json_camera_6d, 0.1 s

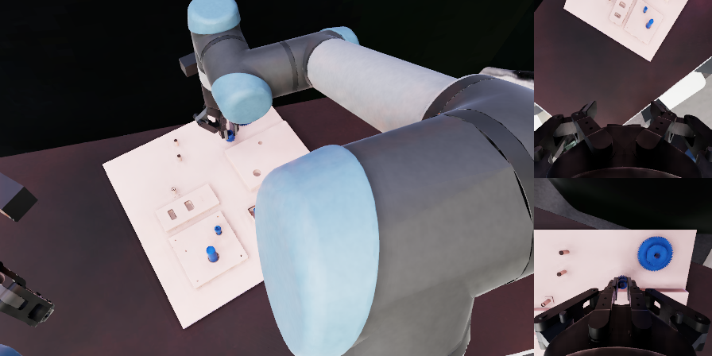R -79 -101 859, 0 49 87, 85 -46 26, 14. L -281 125 460, 0 51 86, 87 42 -25, 85. Camera 753, 0 -48 -88
{"right": {"position": [-0.079, -0.101, 0.859], "rotation": [-0.525, -0.743, 0.415, 0.851, -0.457, 0.257], "gripper": 0.014}, "left": {"position": [-0.281, 0.125, 0.460], "rotation": [0.487, -0.753, 0.442, 0.873, 0.420, -0.247], "gripper": 0.085}}

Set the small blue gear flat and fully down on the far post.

{"right": {"position": [-0.100, -0.103, 0.855], "rotation": [-0.525, -0.744, 0.413, 0.851, -0.458, 0.256], "gripper": 0.000}, "left": {"position": [-0.281, 0.125, 0.460], "rotation": [0.487, -0.753, 0.442, 0.873, 0.420, -0.247], "gripper": 0.085}}
